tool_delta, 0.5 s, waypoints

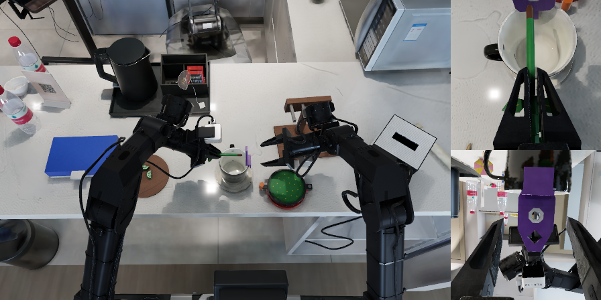R 110 782 417, -87 49 3, -2 3 -100, 55. L -24 781 416, 71 70 7, 0 10 -100, 7. Camera 918, 0 88 48, 100 0 0

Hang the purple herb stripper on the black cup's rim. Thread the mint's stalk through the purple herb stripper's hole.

R489503504524524477501 L500500500501500499499
